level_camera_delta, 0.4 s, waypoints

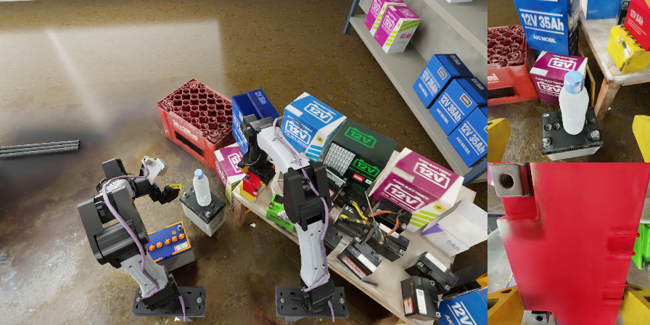R 60 822 506, -4 100 -4, 80 1 -61, 67. L -233 813 492, 66 45 60, 68 -1 -73, 93. Camera 989, 2 82 57, 100 -2 0

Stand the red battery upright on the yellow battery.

R490473519512498505459 L500500500501500500501
